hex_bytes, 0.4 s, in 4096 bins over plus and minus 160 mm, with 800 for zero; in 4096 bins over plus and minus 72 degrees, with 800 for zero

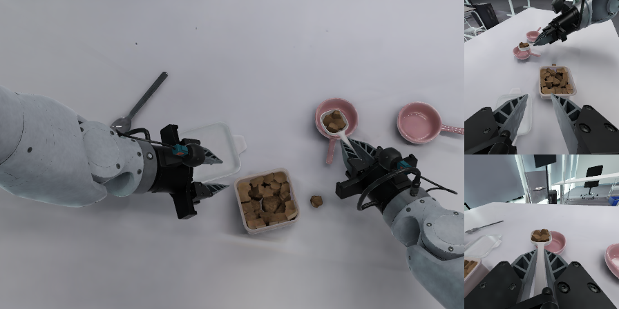R 193 914 324, -41 44 80, 91 15 38, 9. L -23 877 257, 69 71 16, 24 -1 -97, 39. Camera 978, 0 95 32, 100 0 0

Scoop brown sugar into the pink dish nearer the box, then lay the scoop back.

8397DF80A8187A3977FFF7F380280080080080084A
